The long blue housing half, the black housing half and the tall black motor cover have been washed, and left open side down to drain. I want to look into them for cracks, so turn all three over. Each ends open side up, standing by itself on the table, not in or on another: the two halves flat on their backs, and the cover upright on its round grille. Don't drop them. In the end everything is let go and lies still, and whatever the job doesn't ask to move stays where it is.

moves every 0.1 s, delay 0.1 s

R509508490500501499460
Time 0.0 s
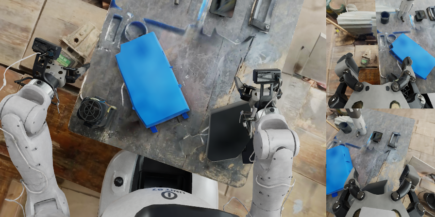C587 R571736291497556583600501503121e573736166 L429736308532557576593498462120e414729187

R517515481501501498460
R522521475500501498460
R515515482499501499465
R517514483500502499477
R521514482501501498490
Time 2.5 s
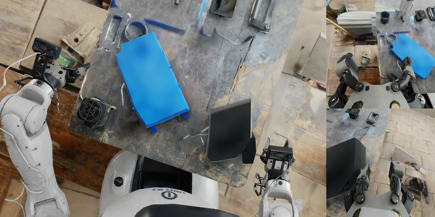C587 R596760239519547586598483487055e557707115 L429736308532557576593498462120e414729187

R484504479
R479502476501501499500
R476505472
R482505480
R486503484499501500500
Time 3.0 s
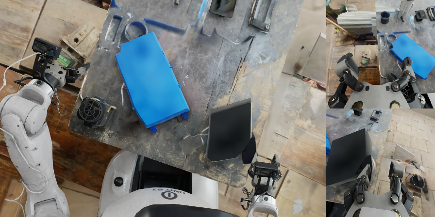C587 R586762226520546586597482486055e548694108 L429736308532557576593498462120e414729187

R486501485
R487502486
R490502489
R492502491500500499500
R493502492
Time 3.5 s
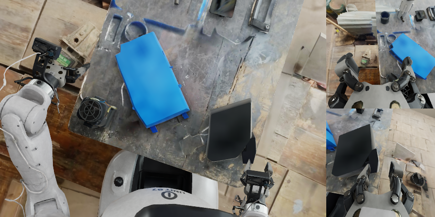C587 R580763219521546586597482486055e545687107 L429736308532557576593498462120e414729187

R494502493
R494501493
R494501493
R494502494
R496502496
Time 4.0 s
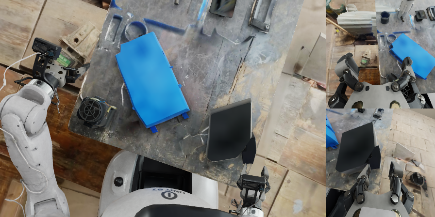C587 R577763216522546586597481486055e543684106 L429736308532557576593498462120e414729187

R498501498
hold
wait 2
R498510502
R496520504500501500500
R497524507
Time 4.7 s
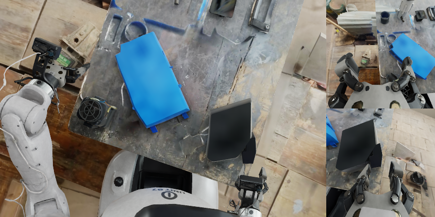C587 R576765215522546586597481486055e543684106 L429736308532557576593498462120e414729187

R499520508
R500512506
R501510505
R502510505
R503509505
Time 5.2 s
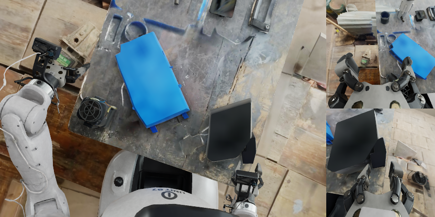C587 R576774218522546586597481485055e543693109 L429736308532557576593498462120e414729187

R503506504
R503505504
R503506504
R504506504
R504507504
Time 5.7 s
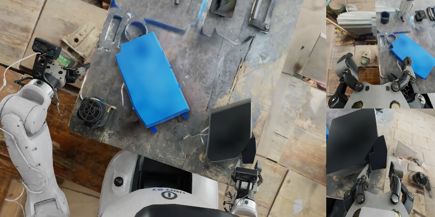C587 R576778220522546586597481485055e544696110 L429736308532557576593498462120e414729187

R503505503
R501502502501500500460
R501500501500500500460
R501500501500500500460
R501500500500500500460
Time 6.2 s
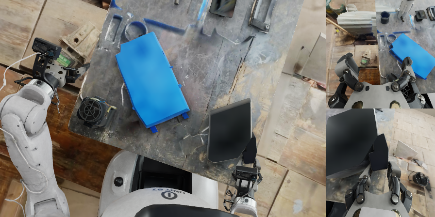C587 R577779221522546586597481485043e545698111 L429736308532557576593498462120e414729187

R501500500500500500460
hold
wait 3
R501495504 L515499496497503495460
R501491507 L530497491494506489460
R501491507 L525496494495505491460
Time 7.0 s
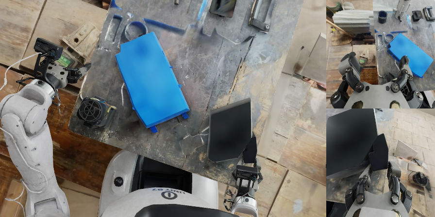C587 R577779221523546586597481485043e545698111 L433736306537558573591492460099e414729188

R501486510502500501490 L524496494495505491461
R501482514 L531496491493507488473e491497506
R502484513 L525497494495505491487e486495503
R502488512504500505490 L523499493495505493500
R502489514506501509490 L531498490493507489500
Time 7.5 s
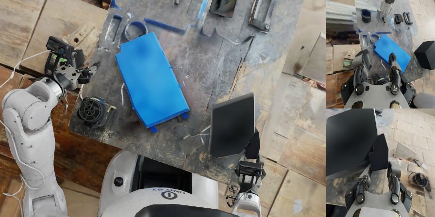C587 R578773225522546586597482484043e545698111 L445734303553556563584473453051e413729190

R503490512506501506490 L525498493494506491500e490496505
R502493511507501508490 L525497494495505491500e486494505
R502497511509501513490 L530498491493507489500
R502498509507501510490 L525499493494506491500
R502498510507501509490 L524497494495505491500
